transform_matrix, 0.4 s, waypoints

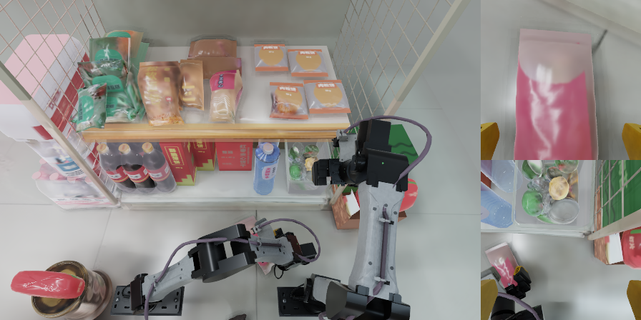R 275 -292 423, 47 1 -88, 3 -100 0, 93. L 202 -103 72, 56 33 -76, 49 -87 -1, 89. Camera -97 -38 1048, 55 1 -83, 1 -100 -1
right matrix: 0.880 0.028 0.474 0.275 0.025 -1.000 0.012 -0.292 0.474 0.001 -0.880 0.423; gripper: 0.093
left matrix: 0.664 0.493 0.562 0.202 0.371 -0.870 0.325 -0.103 0.649 -0.008 -0.761 0.072; gripper: 0.089

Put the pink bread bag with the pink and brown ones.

right matrix: 0.880 0.028 0.474 0.275 0.025 -1.000 0.013 -0.292 0.475 0.001 -0.880 0.423; gripper: 0.094
left matrix: 0.663 0.499 0.558 0.204 0.365 -0.866 0.342 -0.095 0.654 -0.023 -0.756 0.022; gripper: 0.090
